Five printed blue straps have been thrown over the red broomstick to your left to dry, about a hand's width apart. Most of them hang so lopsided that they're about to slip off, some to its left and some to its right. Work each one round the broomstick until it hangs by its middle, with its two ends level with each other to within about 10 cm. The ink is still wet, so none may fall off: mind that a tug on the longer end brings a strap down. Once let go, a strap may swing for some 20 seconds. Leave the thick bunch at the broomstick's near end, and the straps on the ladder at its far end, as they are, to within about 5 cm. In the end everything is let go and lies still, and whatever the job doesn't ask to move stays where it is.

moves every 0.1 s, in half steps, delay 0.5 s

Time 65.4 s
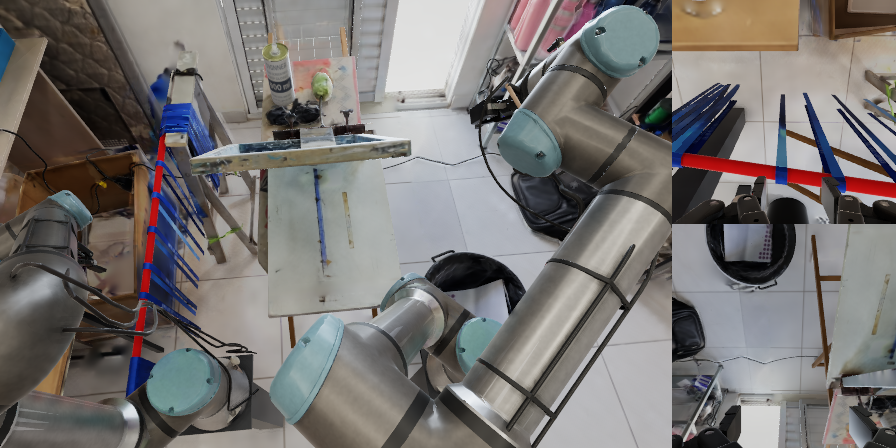C560 R574643385497588547400500493088 L353723340534594503493500600049

hold
hold
hold
hold
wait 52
done
